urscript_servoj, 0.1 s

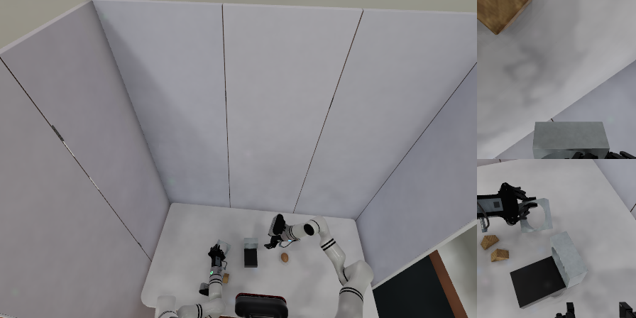R joints 52 89 -106 -72 74 77 -36, 435 -87 191, 20 45 -87, 92 -38 2, 55. L joints -21 -111 165 76 54 -72 92, 432 176 108, 94 5 -33, 14 83 54, 8. Camera -70 64 1353, 67 0 -74, 1 -100 1
servoj([0.9046, 1.5475, -1.8466, -1.2523, 1.2947, 1.3395, -0.6204]) # right
rq_move(29) # right
servoj([-0.3694, -1.9358, 2.8753, 1.3221, 0.9383, -1.2579, 1.6054]) # left
rq_move(223) # left

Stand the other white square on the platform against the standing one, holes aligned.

servoj([0.8180, 1.5498, -1.8545, -1.3995, 1.1850, 1.3300, -0.4432]) # right
rq_move(25) # right
servoj([-0.2910, -1.9528, 2.8920, 1.3034, 1.1187, -1.2380, 1.6768]) # left
rq_move(255) # left
